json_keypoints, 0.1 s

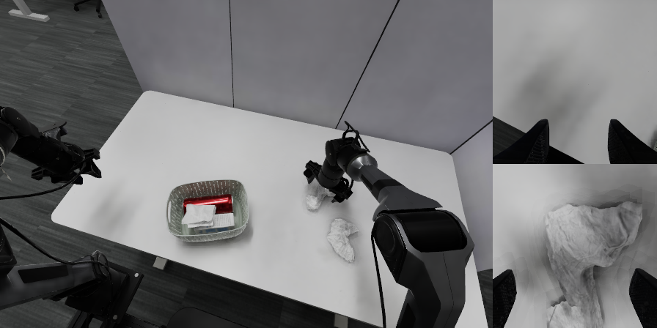R 417 -164 34, 8 -5 -100, -49 -87 0, 81. L 202 432 170, 15 -7 -99, 58 -80 14, 41. Camera 25 -39 703, 52 16 -84, 29 -96 0
{"right": {"points": [407.6, -158.3, 153.2, 441.6, -120.1, 33.5, 392.0, -208.2, 33.9]}, "left": {"points": [183.2, 440.0, 288.0, 219.2, 407.7, 174.1, 184.0, 456.6, 165.3]}}

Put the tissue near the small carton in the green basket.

{"right": {"points": [405.4, -158.7, 142.7, 437.3, -119.8, 22.8, 388.4, -207.2, 23.3]}, "left": {"points": [183.1, 440.0, 287.9, 218.8, 408.2, 173.9, 184.2, 456.4, 165.3]}}
